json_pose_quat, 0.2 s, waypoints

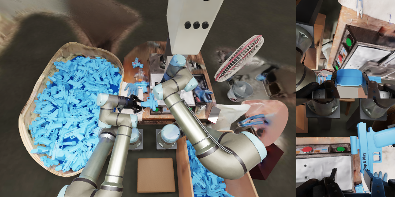R 278 -81 279, -5 20 -98, 4 98 20, 54. L 198 51 237, 21 -74 -64, 96 27 0, 46. Camera -191 32 1082, 46 -2 -89, -1 -100 2
{"right": {"position": [0.278, -0.081, 0.279], "rotation": [0.025, -0.016, -0.994, -0.103], "gripper": 0.054}, "left": {"position": [0.198, 0.051, 0.237], "rotation": [0.336, 0.549, 0.722, -0.255], "gripper": 0.046}}

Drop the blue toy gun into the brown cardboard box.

{"right": {"position": [0.292, -0.034, 0.276], "rotation": [0.025, 0.031, -0.993, -0.110]}, "left": {"position": [0.198, 0.051, 0.238], "rotation": [0.339, 0.547, 0.722, -0.254], "gripper": 0.006}}
